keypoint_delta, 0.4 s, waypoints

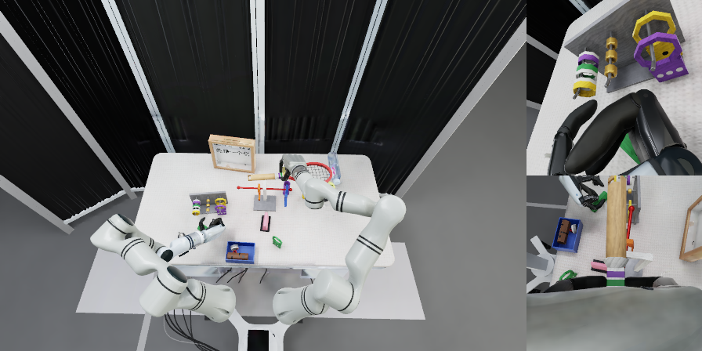R 67 939 639, -58 81 -8, -10 3 99, 19, tips -15 99 106, -32 118 133, -29 87 77, -41 86 60, -60 81 54. L -250 1170 559, -45 49 75, 80 60 9, 37, tips 18 92 116, 42 122 139, 36 84 80, 49 85 63, 64 81 53. Camera 1255, 0 83 56, 100 1 0

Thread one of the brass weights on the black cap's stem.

R500500500498501519502500480t500500500i500499500 L492505502497487509506491509t500500500l500500500
